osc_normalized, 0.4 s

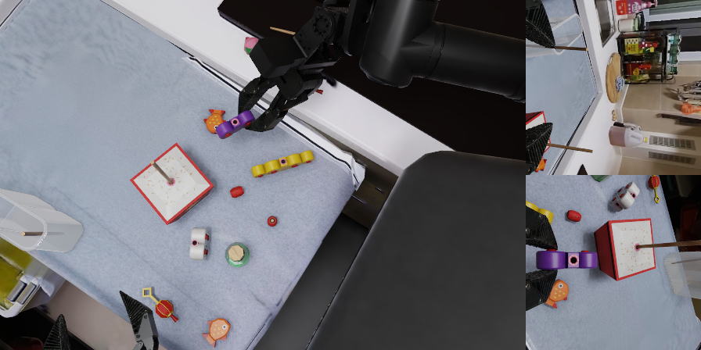R 359 -198 128, 31 57 -77, 89 -45 2, 22. L 367 178 256, 81 -56 -17, -57 -82 0, 84. Camera 176 27 926, 12 -19 -97, -84 -55 0

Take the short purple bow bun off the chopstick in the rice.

[-0.026, -0.056, -0.470, 0.010, 0.007, -0.073, 1.00, 0.000, 0.000, 0.000, 0.000, 0.000, 0.000, -0.79]
